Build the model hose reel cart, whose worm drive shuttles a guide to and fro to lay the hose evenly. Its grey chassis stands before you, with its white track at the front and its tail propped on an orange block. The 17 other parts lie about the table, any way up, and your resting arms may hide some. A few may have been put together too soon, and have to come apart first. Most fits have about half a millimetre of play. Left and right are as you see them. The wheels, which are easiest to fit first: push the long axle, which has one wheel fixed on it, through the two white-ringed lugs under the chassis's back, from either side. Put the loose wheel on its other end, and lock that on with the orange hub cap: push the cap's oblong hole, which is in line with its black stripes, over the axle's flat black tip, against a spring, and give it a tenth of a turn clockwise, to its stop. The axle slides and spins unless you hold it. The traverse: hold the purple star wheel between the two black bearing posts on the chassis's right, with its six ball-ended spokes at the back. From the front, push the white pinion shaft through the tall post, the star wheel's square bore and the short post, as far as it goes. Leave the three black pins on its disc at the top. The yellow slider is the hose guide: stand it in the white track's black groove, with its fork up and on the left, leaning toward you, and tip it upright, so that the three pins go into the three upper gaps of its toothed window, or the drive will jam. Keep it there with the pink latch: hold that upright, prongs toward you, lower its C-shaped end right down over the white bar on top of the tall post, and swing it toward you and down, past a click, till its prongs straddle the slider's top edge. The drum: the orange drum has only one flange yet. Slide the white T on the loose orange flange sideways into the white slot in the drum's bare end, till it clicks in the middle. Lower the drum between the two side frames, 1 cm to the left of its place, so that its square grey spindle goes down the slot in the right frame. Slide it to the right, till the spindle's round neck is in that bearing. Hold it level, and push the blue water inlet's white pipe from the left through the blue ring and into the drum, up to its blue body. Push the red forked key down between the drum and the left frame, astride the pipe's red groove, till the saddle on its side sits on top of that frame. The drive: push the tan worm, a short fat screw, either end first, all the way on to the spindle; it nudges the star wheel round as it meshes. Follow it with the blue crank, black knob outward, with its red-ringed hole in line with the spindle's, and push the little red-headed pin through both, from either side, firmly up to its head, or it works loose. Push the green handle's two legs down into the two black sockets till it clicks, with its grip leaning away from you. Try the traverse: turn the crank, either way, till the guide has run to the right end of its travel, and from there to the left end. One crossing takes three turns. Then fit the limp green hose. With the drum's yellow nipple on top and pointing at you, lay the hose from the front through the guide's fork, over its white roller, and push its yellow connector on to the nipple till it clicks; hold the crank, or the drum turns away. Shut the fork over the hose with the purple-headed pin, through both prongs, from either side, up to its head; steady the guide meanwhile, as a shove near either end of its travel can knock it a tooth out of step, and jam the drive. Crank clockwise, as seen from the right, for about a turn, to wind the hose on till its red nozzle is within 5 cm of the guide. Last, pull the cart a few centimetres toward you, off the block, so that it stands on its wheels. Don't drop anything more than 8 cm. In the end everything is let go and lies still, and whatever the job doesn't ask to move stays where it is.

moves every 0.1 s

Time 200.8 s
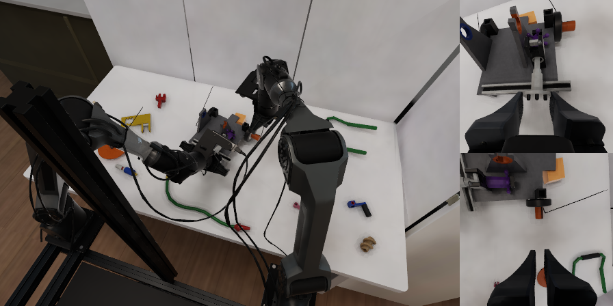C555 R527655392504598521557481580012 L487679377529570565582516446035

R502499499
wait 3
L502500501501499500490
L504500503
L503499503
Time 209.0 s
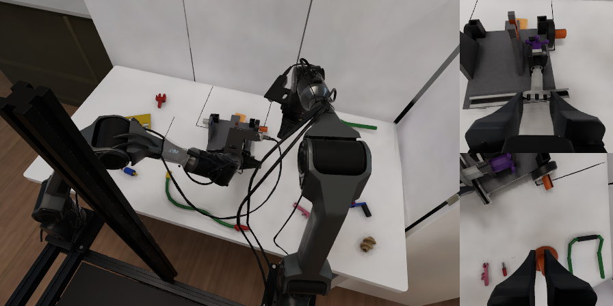C555 R545654386504598521557481580012 L507679378520570568596499472035

L493500515501496500490
L493500515501496500490
L493500515501496500490
L493500515501496500490
L500500500500500500490
L500500500
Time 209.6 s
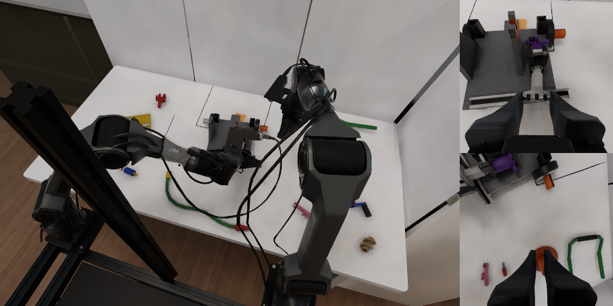C555 R545654386504598521557481580012 L508679378521570568596498472035

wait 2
L501499501
L502498502
L503498504
L503498507
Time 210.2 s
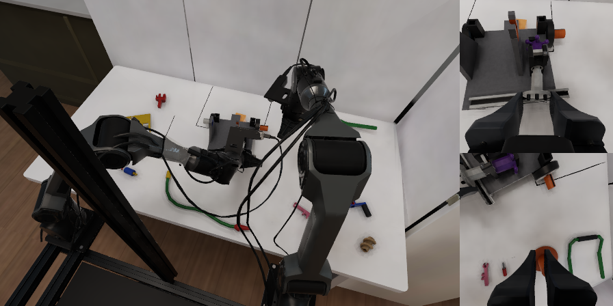C555 R545654386504598521557481580012 L508679379521570568596498473035

L502499506
L502499508
L502499509
L501499508
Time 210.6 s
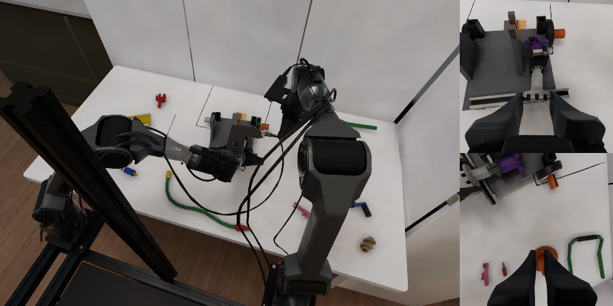C555 R545654386504598521557481580012 L509679380521570568596498472035

L500499507
L499499504
L499499503
L499499503
L499499503
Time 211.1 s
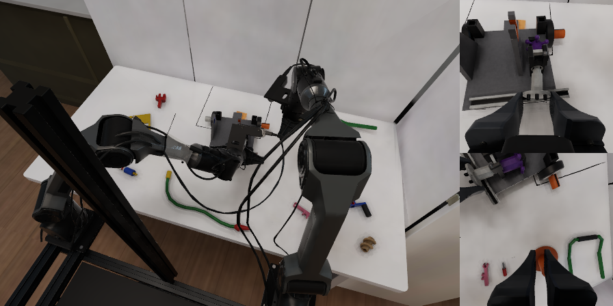C555 R545654386504598521557481580012 L509679381522570568596498472035

L499499502
L499499502
L498499501
L499499501
L499499501
L499499501
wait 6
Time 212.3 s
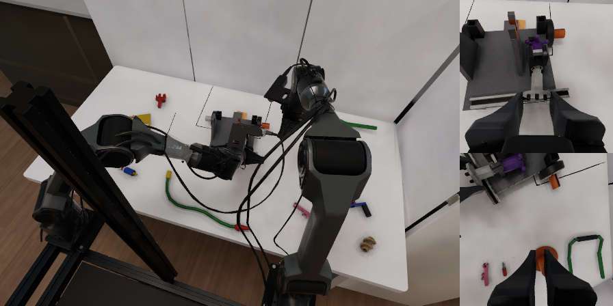C555 R545654386504598521557481580012 L509679381521570568596498472035

R498486497502500499500 L500500499
R496472494504500499500 L502499496
R495465495505502500500 L502499496
R494466497505504501500 L502500497
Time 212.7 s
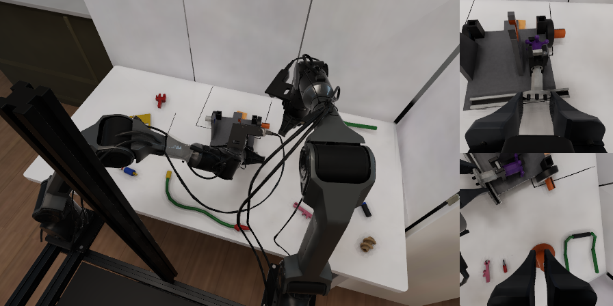C555 R545646385504597525558477578012 L510679381521571568596499472035

R490481508504511503500 L502500497
R487495517502517505500 L502500496
R484505524501521506500 L502500496
R484512525500523507500 L501499496
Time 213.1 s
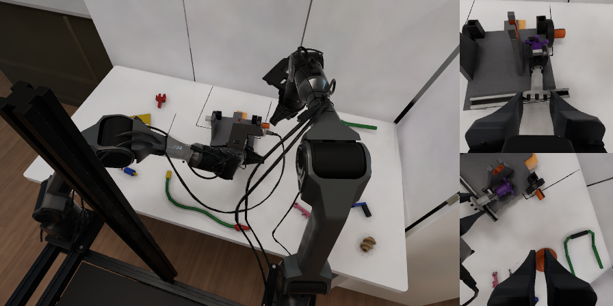C555 R542643389504596528570478568012 L510679381521571568596499472035

R484515525500523507505 L501500497
R484514525500523507505 L501500498
R483514525501523506505 L500500498
R482515525501523506500 L500500498
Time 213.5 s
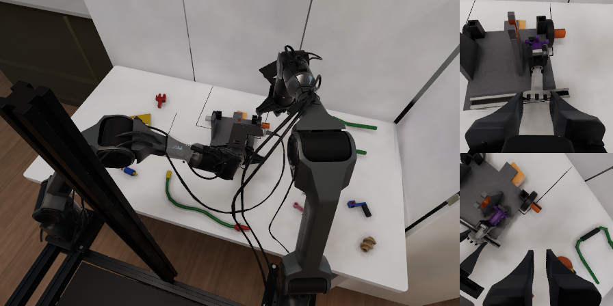C555 R537649397503596527587484548017 L510679381521570568596499472035

R482516523500524506500 L500500498
R481516524501524506500
R481517522501524506500
R480518521501523506500
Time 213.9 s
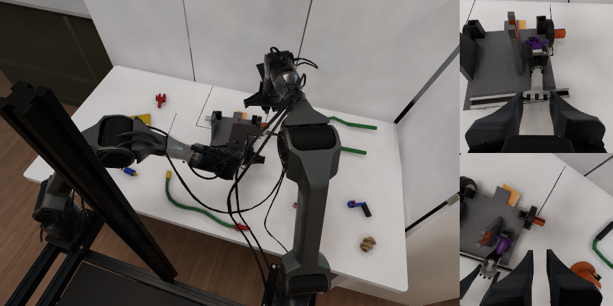C555 R530656405503596527598491519018 L510679381521570568596499472035

R481517519500521506506
R483515516500519505506
R486512512500516504500
R491507507500510502500
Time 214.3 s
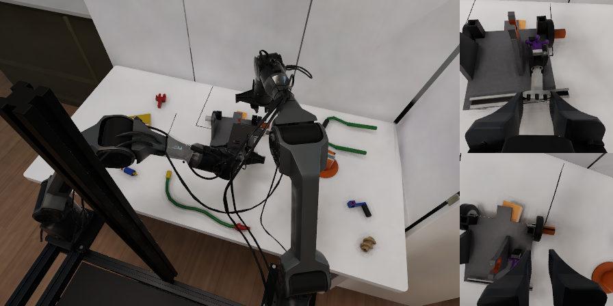C555 R526661410503596527600497500023 L510679381521570568596499472035

R492506506500508501500
R493505505500507501500
R492506505500507501500
R492506504500507501500
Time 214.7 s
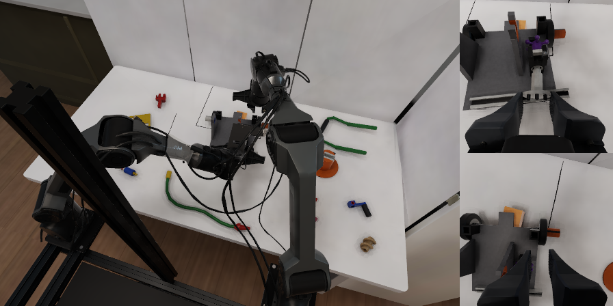C555 R524663412502596527600500491023 L510679381521570568596499472035

R493505504500506501500
R493505505500506501500
R493504505501506500500
R494503503500504500500
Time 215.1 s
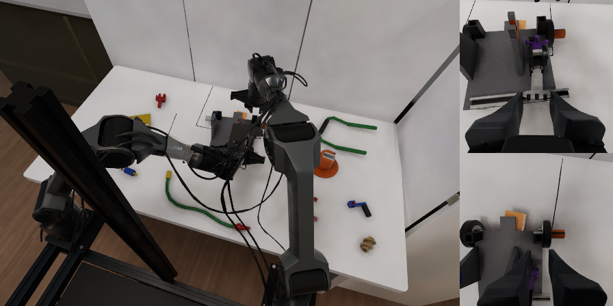C555 R522665413502596527599502483023 L510679381521570568596499472035

R496501502
R498499502
hold
hold
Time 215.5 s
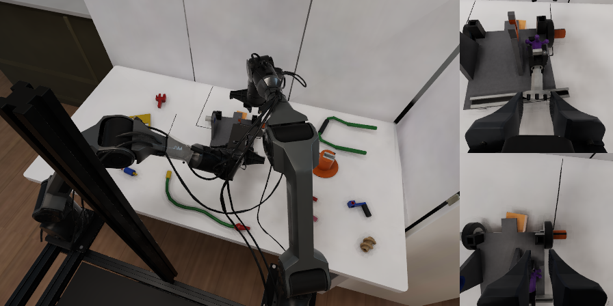C555 R522665414502596527598502482023 L510679381521570568596499472035

hold
hold
hold
hold
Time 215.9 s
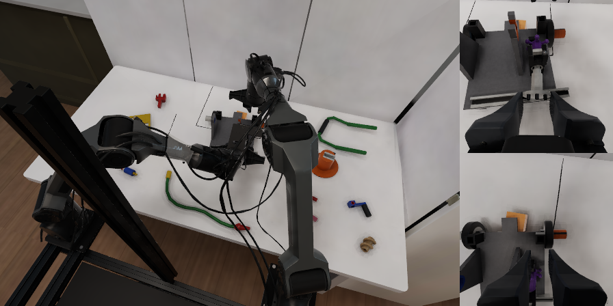C555 R521665414503596527598502483023 L510679381521570568596499472035

hold
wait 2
R502509502
R504516504
R504518505500500499500
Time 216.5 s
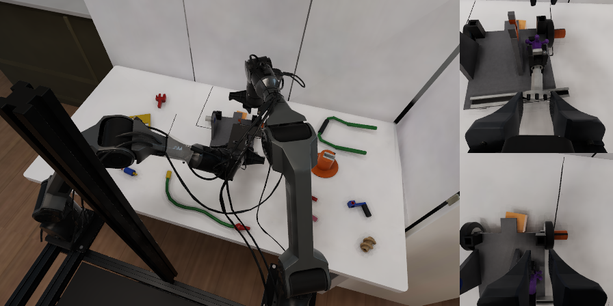C555 R521666414503596526598501483023 L510679381521570568596499472035

R503519506
R504517505
R504514505
R504511505
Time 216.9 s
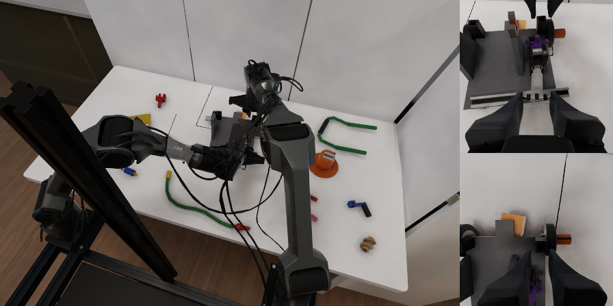C555 R521672415504597526599500483023 L510679381521570568596499472035

R504508504
R504508504
R505509504
R505509504
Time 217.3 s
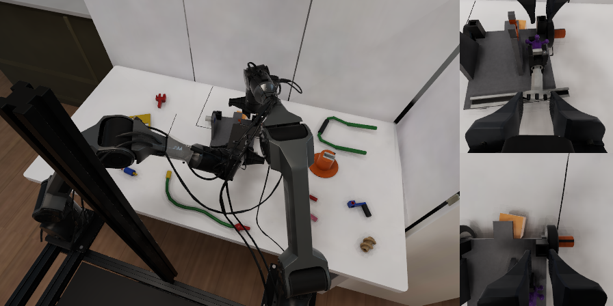C555 R521675415504597525599500484023 L510679381521570568596499472035

R505507505
R505505504
R505505503
R505505503
R505505503
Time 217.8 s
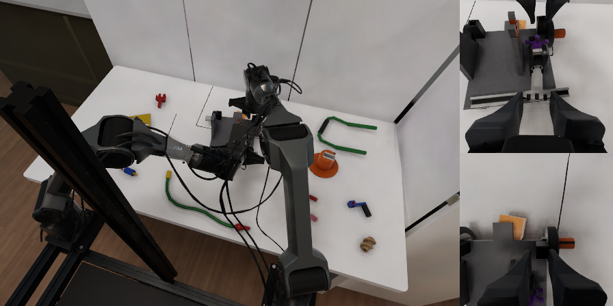C555 R521675416504596526599500484023 L510679381521570568596499472035

R505505502500501500476
R505505502500501500476
R503505501500501500490
R501504500
